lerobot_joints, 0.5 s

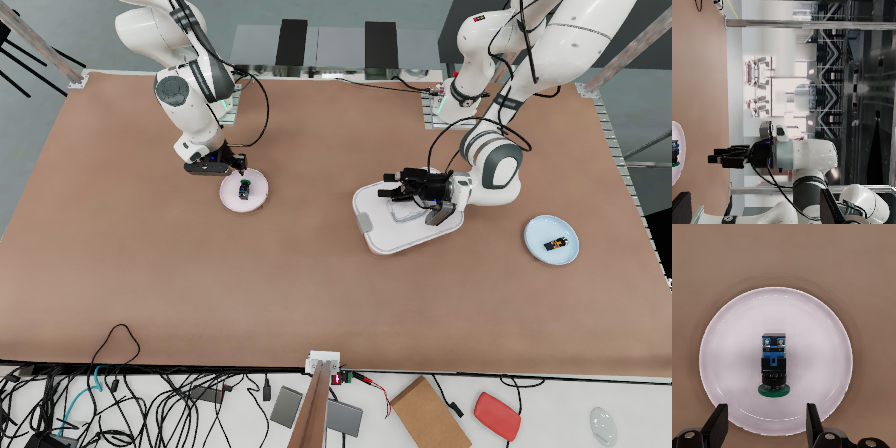R joints 17 -7 10 -150 2 144 26, 379 -331 142, 0 0 -100, -2 -100 0, 58. L joints 10 20 -23 -125 -96 103 55, 507 142 305, -1 -100 1, 1 1 100, 89. Camera 835 27 933, -33 0 -95, -2 100 0
{"right_j1.pos": 17.1, "right_j2.pos": -7.3, "right_j3.pos": 10.5, "right_j4.pos": -150.5, "right_j5.pos": 1.8, "right_j6.pos": 143.7, "right_j7.pos": 26.1, "right_grip.pos": 66, "left_j1.pos": 9.9, "left_j2.pos": 20.2, "left_j3.pos": -23.2, "left_j4.pos": -125.1, "left_j5.pos": -95.7, "left_j6.pos": 102.6, "left_j7.pos": 54.7, "left_grip.pos": 100}

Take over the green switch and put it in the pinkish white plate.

{"right_j1.pos": 16.7, "right_j2.pos": -6.1, "right_j3.pos": 10.6, "right_j4.pos": -149.7, "right_j5.pos": 1.8, "right_j6.pos": 143.9, "right_j7.pos": 25.9, "right_grip.pos": 66, "left_j1.pos": 9.9, "left_j2.pos": 20.2, "left_j3.pos": -23.2, "left_j4.pos": -125.1, "left_j5.pos": -95.7, "left_j6.pos": 102.6, "left_j7.pos": 54.7, "left_grip.pos": 100}
